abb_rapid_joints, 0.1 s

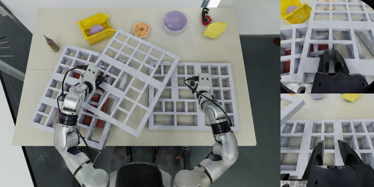R joints -59 -66 39 15 91 42 -20, 420 -253 96, 77 1 -64, 0 -100 -1, 34. L joints -70 58 -33 21 -57 61 -20, 429 186 126, 65 -37 -67, -47 -88 3, 8. Camera 149 2 880, 26 1 -97, 1 -100 -1
T_ROB_R: MoveAbsJ [-58.6,-66.2,39.4,14.7,90.5,41.5,-19.8], vmax, fine, tool0;
T_ROB_R: g_MoveTo 34.4;
T_ROB_L: MoveAbsJ [-70.0,58.3,-32.9,21.4,-57.2,61.2,-20.4], vmax, fine, tool0;
T_ROB_L: g_MoveTo 8.2;

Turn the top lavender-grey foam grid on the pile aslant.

T_ROB_R: MoveAbsJ [-57.4,-60.5,41.0,14.8,88.2,37.5,-24.1], vmax, fine, tool0;
T_ROB_R: g_MoveTo 34.9;
T_ROB_L: MoveAbsJ [-67.0,64.8,-31.1,21.1,-56.8,56.7,-25.2], vmax, fine, tool0;
T_ROB_L: g_MoveTo 0.0;
